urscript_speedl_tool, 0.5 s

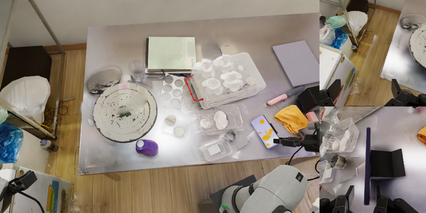R 556 1045 284, -71 65 26, 70 65 31, 41. L -417 685 68, -19 87 46, 91 -2 41, 90. Camera 1100, 0 92 40, 100 0 0

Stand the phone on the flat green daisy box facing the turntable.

speedl(in_tool([0.001, 0.000, 0.001, 0.00, 0.01, 0.01]), a=5) # right
rq_move(254) # right
speedl(in_tool([0.000, 0.000, 0.000, 0.00, 0.00, 0.00]), a=5) # left
rq_move(0) # left
